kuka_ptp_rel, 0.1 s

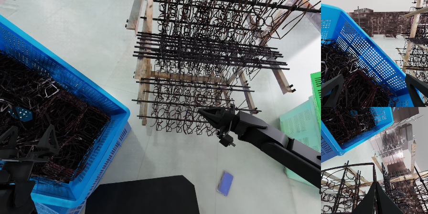R joints -62 81 81 -117 -5 0 -23, 382 -235 739, 53 84 -13, 37 -10 92, 2. L joints -8 -16 20 136 27 -3 -40, 361 297 733, 100 -4 2, -4 -100 1, 99. Camera 197 -37 1137, 46 -12 -88, -11 -99 8

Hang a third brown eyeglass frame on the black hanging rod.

R: PTP_REL {A1 0.14, A2 -1.36, A3 -0.03, A4 3.30, A5 2.31, A6 -1.80, A7 -3.60}
R: GRIP(0.5)
